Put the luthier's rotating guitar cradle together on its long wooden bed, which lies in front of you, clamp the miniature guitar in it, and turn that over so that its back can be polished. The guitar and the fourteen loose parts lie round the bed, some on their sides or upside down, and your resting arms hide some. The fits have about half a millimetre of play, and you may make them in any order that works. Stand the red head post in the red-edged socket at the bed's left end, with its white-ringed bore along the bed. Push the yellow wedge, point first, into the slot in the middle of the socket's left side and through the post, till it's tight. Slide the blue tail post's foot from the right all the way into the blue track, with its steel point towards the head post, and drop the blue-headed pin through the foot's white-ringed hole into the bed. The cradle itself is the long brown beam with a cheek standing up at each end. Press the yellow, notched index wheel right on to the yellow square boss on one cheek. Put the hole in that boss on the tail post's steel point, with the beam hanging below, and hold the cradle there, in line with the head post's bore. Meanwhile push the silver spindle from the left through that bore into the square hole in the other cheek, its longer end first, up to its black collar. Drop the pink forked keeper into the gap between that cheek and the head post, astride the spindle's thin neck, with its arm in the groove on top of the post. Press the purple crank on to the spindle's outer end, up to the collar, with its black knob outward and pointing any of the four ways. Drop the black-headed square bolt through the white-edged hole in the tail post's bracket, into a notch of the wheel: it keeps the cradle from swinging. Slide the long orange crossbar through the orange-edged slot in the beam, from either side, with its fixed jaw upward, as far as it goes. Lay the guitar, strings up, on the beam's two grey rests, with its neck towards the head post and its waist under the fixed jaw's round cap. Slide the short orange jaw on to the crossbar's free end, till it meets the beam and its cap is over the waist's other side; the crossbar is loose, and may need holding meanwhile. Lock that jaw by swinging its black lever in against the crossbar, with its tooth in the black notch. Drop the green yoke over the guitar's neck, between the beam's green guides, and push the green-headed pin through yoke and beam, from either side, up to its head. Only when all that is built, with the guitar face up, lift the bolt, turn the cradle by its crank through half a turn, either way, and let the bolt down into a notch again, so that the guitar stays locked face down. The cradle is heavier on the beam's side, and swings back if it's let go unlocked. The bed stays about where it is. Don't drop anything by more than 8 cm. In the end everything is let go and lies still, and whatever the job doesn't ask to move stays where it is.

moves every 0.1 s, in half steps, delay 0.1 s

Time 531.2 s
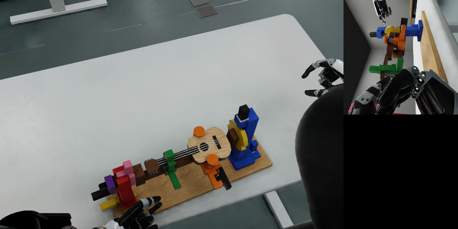C554 R575660391401510503502485599034e653620310 L491693333556493582504600506036e427606287

R475496488497492497500 L471486497501492503500
R475498488497490497500 L471484497503492503500
R473496485497490497500 L471484497505492504500e485490468
R475496488497492495500 L471484497503492503500
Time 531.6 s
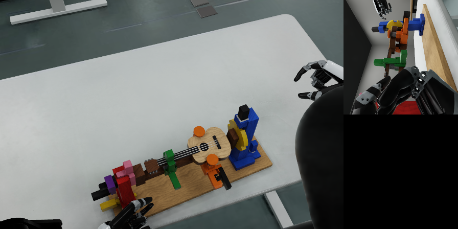C554 R570660388401513497495488599034e653620311 L486691332552492585502600508036e425604283

R475496486497490495500 L470486497504490501500
R475496486499490497500 L470494495504492501500
R475496486499492497500 L468500494504492501500
R476496484497492495500 L468504494504490501500
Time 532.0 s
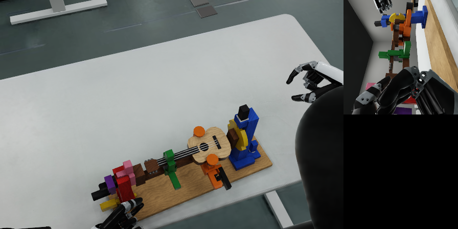C554 R565659386402515491489490599034e652620312 L481689331548491587501599510036e422603277

R476496484497490495500 L466506493504490501500
R475494486497490495500 L469506492502490501500
R473494485497492495500 L466506493504490501500
R475494486499492497500 L469506492504492501500
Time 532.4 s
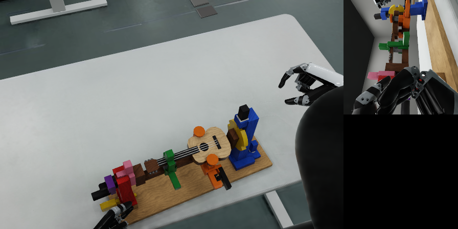C554 R560659383403519484483493598034e651620313 L474690329542488590500599513036e421604274

R475492486499490497500 L467506492502492501500
R477492486497492497500 L468504494502492501500
R477488486498492499500 L466504495503492503500
R477488486498490499500 L466504493503494503500
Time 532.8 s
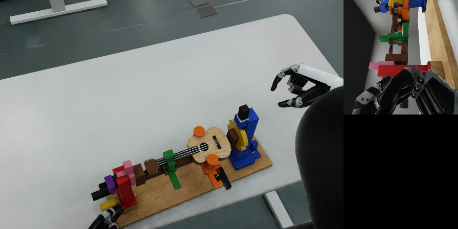C554 R556658380404520479478495597034e650621315 L469690328538487591499599515036e420604271

R478490489497492497500 L468504494502494501500
R482490492497494497500 L472504495502494501500
R482490490498492499500 L474504496501494503500
R484492491498494499500 L476502497501494503500
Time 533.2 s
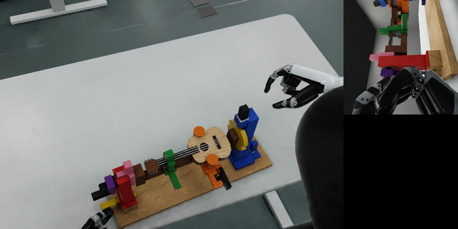C554 R551656377406521473471498596034e649621317 L464691327535486593497599516036e419605269

R491494495 L484500499
R489496494500496500500 L485502501
R487498494499494497500 L486504504502496501500
R489498494 L486504504
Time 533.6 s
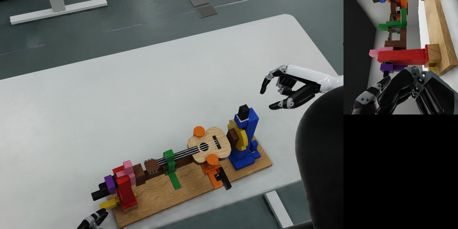C554 R549655376407521470469499595034e648622318 L461691327533485593497598517036e419605268

R491496495500496500500 L488504505502496501500
R489498494498496499500 L490502505
R489498494 L491502503502496501500
R491498495501496498500 L491502503
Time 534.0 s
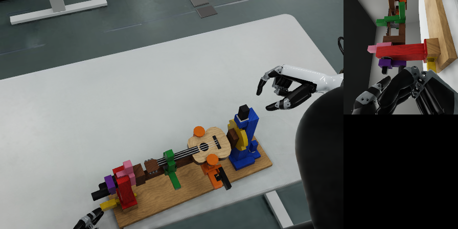C554 R547655375408522468467500594034e647622319 L459692327531484594496598518036e419606268

R491498495 L492504504
R491500495499496497500 L492502506500498500500
R491500495 L492502506
R493498496498496499500 L492502504502498501500
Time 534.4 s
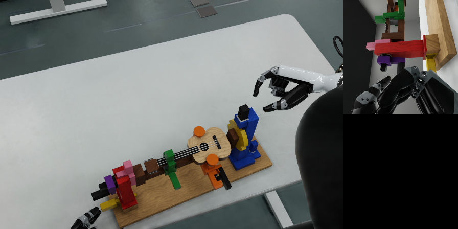C554 R545654374409523466465500594034e646623320 L457692328529484594496598518036e419606268

R491500495 L492502504502496501500
R491500495499498497500 L492504504
R491500495499496497500 L490502505
R493498496 L492502504502498501500
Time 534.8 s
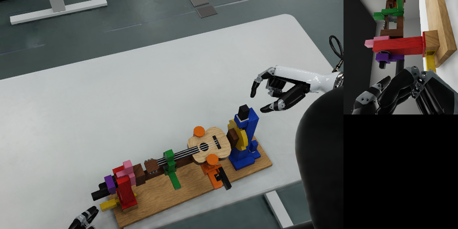C554 R544654373410523464463502593034e646623321 L456693329527483595495598519036e419607269

L495500503
hold
hold
hold
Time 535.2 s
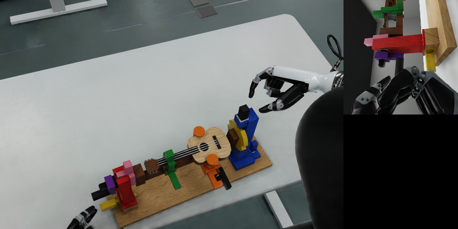C554 R543654373410523463462502593035e645624322 L455693329527483595495598520036e419607269

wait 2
R496502499 L501500504
R493504496 L502498507
R491504495 L503498509
R491504495 L503498509498500499500
R493504496 L503498509
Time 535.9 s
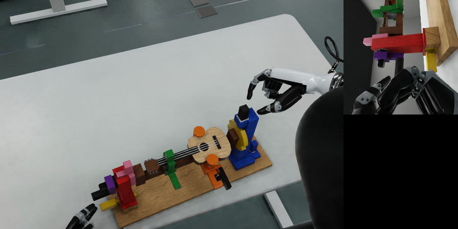C554 R542655372410523463462502593035e645624322 L455693330526483595495598519036e419607269

R493506496 L503496509
R494504498 L504498508
R495504496 L504498508
R493504496 L504498508497500501500
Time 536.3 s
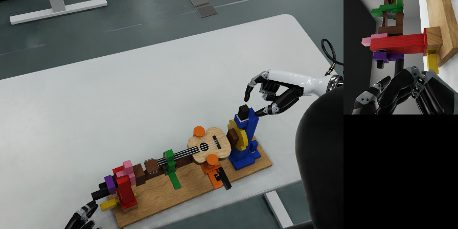C554 R540656372410523463462502593035e644625323 L456693332526483595495598519036e419607270

R491506495 L503496509
R491506495 L503496509
R491504495 L503496509
R493504496 L503498509
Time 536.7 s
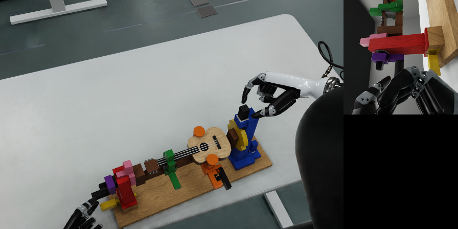C554 R539657371410523463462502593035e644626323 L456692334526484595494598518036e420606271

R493504496 L503498509
R493506496 L503498509498498499500
R491506495 L503498509
R491506495 L506496508
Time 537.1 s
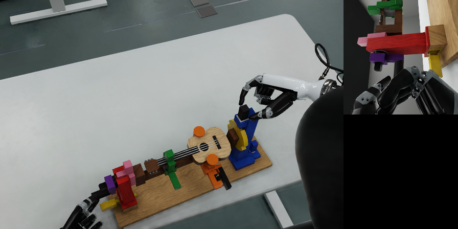C554 R538657371410524463462502593035e643627324 L456692335525485596494598517036e420606271

R491506495 L506496508
R491504495 L503496509
R495502496 L505498506
hold
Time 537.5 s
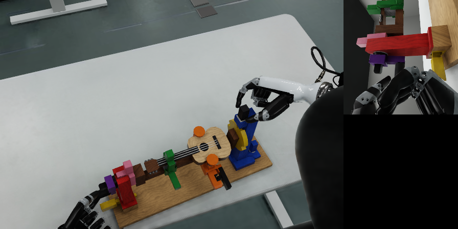C554 R536658370410523463462502593035e642628324 L457691337525485596495598517037e420605272

hold
hold
L499500502499500502461
L499500502499500502461
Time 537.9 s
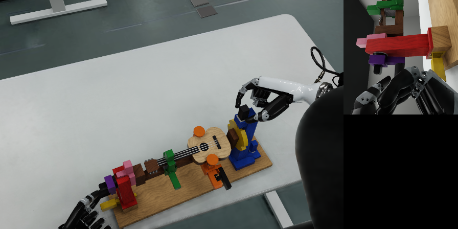C554 R536658370410523463462502593035e642628324 L457691337526485596494598517015e420605272

L502498501500500500488
L501500498500500500488
L501500498500500500488
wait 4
L501500496
L502500492
L503500490
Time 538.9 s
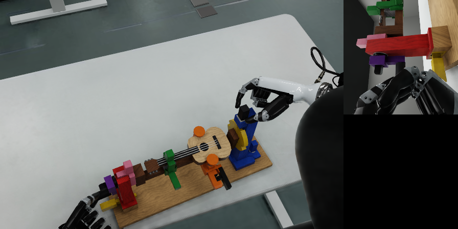C554 R536658370410523463462502593035e642628324 L457691337526485596494598517016e420605272

L502502492
hold
hold
hold
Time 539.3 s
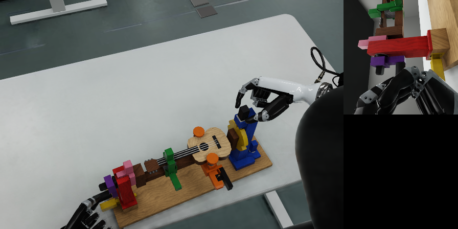C554 R536658370410523463462502593035e642628324 L458691336526485596494598517016e420605272

hold
R500500500500500500463
R500500500500500500463
R500500500500500500489
R500500500500500500489
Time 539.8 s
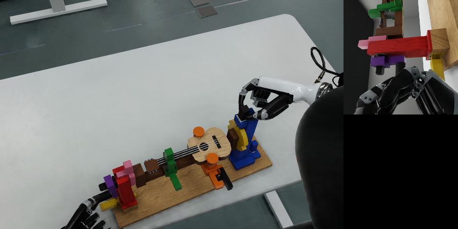C554 R536658370410523463462502593015e642628324 L458691335526485596494598517016e420605272

R500500500500500500489
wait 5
R499500502498500499490
R499496502
R499492502
R500488500
R500486500
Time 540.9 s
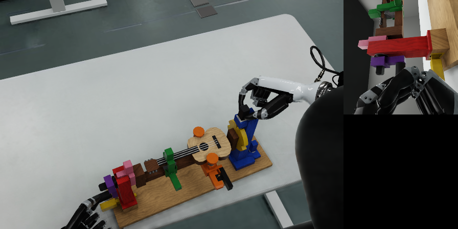C554 R536658370410523463462503593016e642628324 L458691335526485596494598517016e420605272

R500486500
R500484500
R500484500
R499486502
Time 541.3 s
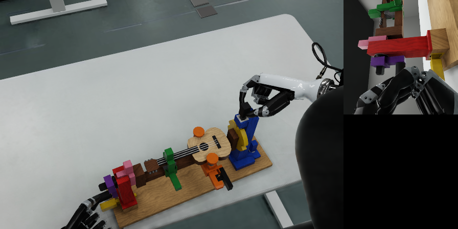C554 R536656370410523463462503593016e642627324 L458691335526485596494598517016e420605272

R499490502
R500494500
hold
hold
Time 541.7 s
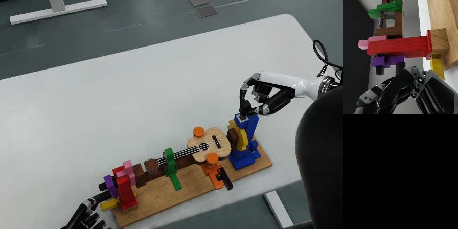C554 R536654370410523463462503593016e642626325 L458691335525485596494598517016e420605271

hold
L503498490
L508496482
L509492478
L509488478
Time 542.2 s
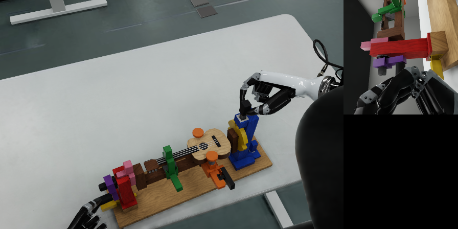C554 R536654370410523463462503593016e642626325 L459691333526485596494598517016e420605270

L508486482
L507484483
L507480485
L506476487
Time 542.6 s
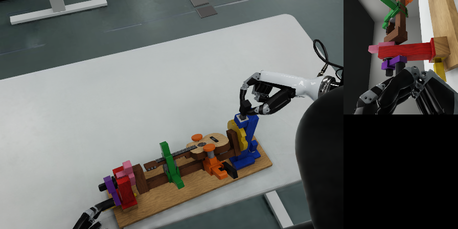C554 R536654370410523463462503593016e642626325 L460688329526485596494598517016e419603267

L506474489
L504474493
L503472497
L502470501
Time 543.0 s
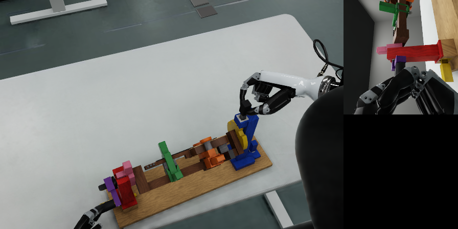C554 R536654370410523463462503593016e642626325 L461684327526486596494598516016e419599262

L501468504
L498468506
L496468511
L495470515
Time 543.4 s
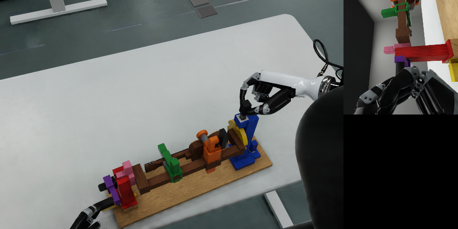C554 R536654370410523463462503593016e642626325 L461679327526487596494599515016e419596256

L495470517
L494472519
L493474523
L492476527
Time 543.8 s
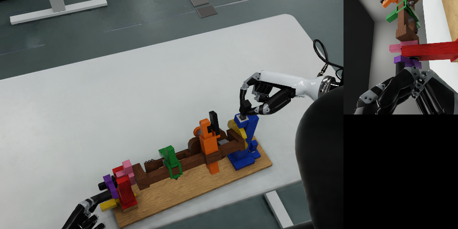C554 R536654370410523463462503593016e642626325 L460675329526487596494599515016e420594252

L491482522
L493488517
L496492513
L496492513
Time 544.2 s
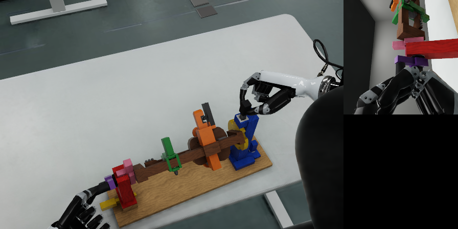C554 R536654370410523463462503593016e642626325 L459673332525486596494599516016e420594252

L496494513
L497496510
L497496510
L497498510
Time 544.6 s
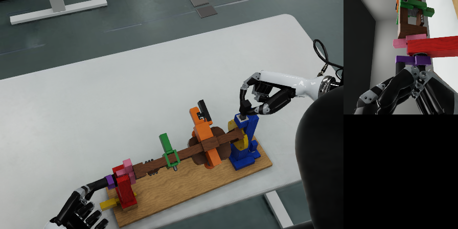C554 R536654370410523463462503593016e642626325 L458672334525485596494598517016e420594252

L496498511
L496498511
L496500511
L499500508
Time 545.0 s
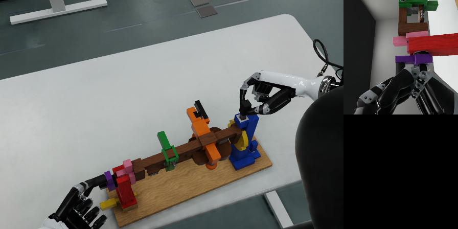C554 R536654370410523463462503593016e642626325 L457672336525485596494598517016e420593253

hold
hold
hold
hold
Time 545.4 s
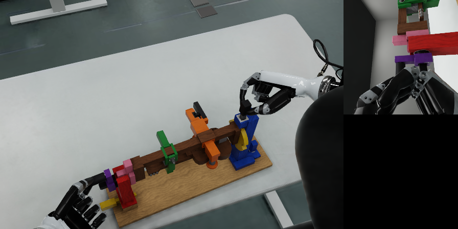C554 R536654370410523463462503593016e642626325 L457671336525485596494598517016e420593254

R499500502498500499490
hold
R499506502
R500510500
R500514500
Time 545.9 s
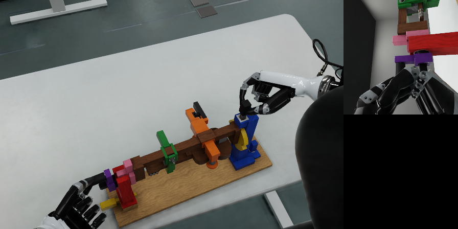C554 R536654370410523462462503592016e642626325 L457671336525485596494598517016e420593254

R500514500
R500514500
R499512502
R499514502
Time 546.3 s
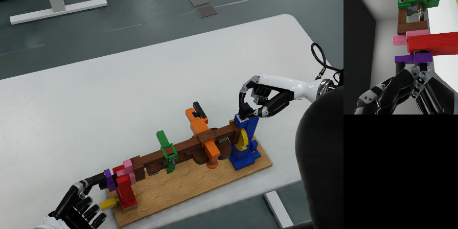C554 R536657370410523462462503592016e642627325 L457671336525485596494598517016e420593254

R500514500
R500508500
hold
hold
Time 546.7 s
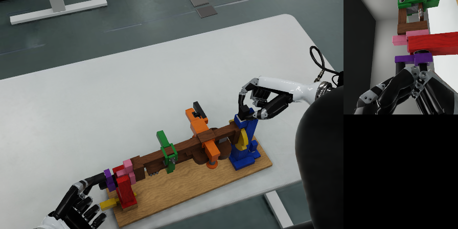C554 R536658370410523462462503592016e642628325 L457671336525485596494598517016e420593254

hold
R499502502498500499528 L502500501500502500530
R500502500498500499528 L502500501500502500530
R502502501501500498518 L502500501500500500519
R500500500500500500506 L499498502500500500505
L500498500
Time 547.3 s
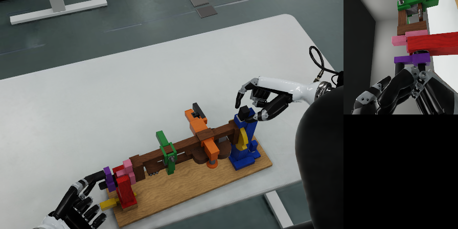C554 R536659370410523462462504592034e642628325 L457672336526486596494598516035e420593254

hold
hold
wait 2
R510494503 L495502490501500503500
R518490508 L490504478
